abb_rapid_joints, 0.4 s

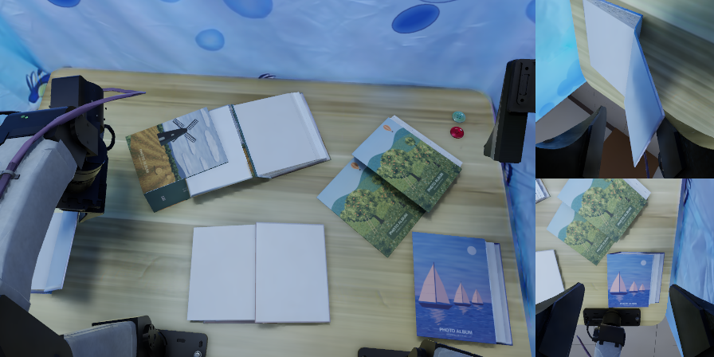R joints -12 85 111 -87 -5 -10, 275 -277 311, 50 -1 -87, 0 -100 1, 87. L joints 12 84 63 -64 -34 5, 204 373 132, -4 57 -82, 13 -81 -57, 49. Camera 56 0 719, 36 6 -93, 8 -100 -4
T_ROB_R: MoveAbsJ [-11.5,84.9,111.3,-86.8,-5.3,-10.3], vmax, fine, tool0;
T_ROB_R: g_MoveTo 87.0;
T_ROB_L: MoveAbsJ [11.9,84.4,63.5,-63.9,-34.1,5.1], vmax, fine, tool0;
T_ROB_L: g_MoveTo 48.5;

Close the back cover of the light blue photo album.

T_ROB_L: MoveAbsJ [33.3,92.4,79.3,-67.9,-12.2,37.8], vmax, fine, tool0;
T_ROB_L: g_MoveTo 45.7;
